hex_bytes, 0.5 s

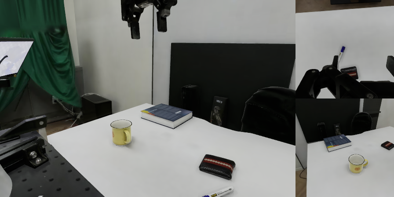R 0 -14 435, 7 99 -16, -68 16 71, 81. Camera 441, 0 28 96, 100 0 0

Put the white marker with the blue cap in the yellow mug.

65C77BA9779088B89B2C7
